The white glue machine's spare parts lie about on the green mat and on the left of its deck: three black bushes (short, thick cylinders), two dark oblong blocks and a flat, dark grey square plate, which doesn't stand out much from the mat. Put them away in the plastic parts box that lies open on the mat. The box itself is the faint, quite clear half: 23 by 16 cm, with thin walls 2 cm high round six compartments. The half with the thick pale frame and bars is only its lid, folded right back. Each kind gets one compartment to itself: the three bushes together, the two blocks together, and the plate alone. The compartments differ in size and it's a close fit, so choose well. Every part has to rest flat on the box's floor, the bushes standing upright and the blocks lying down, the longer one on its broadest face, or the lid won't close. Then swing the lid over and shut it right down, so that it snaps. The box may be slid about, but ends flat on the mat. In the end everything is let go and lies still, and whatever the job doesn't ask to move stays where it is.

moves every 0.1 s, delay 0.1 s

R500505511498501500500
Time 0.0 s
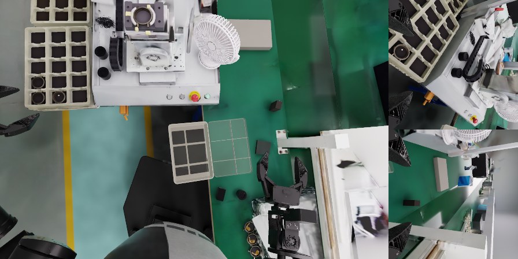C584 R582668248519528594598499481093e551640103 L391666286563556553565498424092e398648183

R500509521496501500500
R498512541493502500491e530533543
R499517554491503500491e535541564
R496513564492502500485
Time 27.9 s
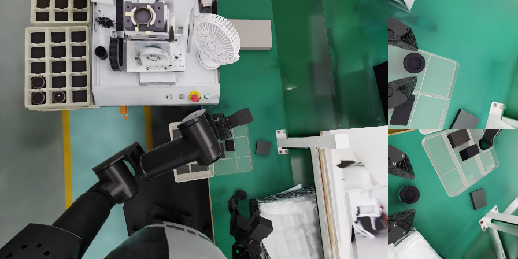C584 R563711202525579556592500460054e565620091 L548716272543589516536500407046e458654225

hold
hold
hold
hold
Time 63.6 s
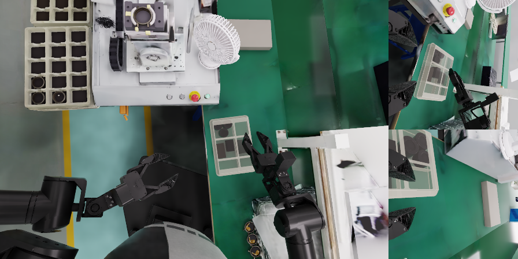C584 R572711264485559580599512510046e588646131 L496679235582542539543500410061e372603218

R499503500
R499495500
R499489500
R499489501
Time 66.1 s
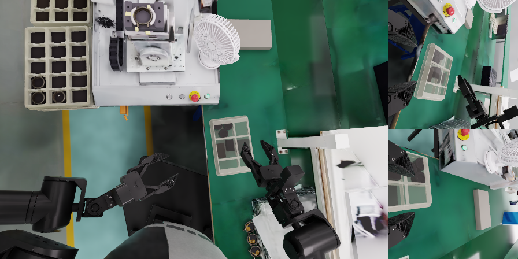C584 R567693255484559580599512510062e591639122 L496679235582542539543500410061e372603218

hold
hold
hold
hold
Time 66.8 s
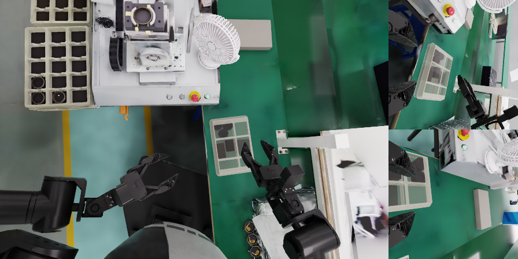C584 R567693255485559580599512510062e591639122 L496679235582542539543500410061e372603218

done
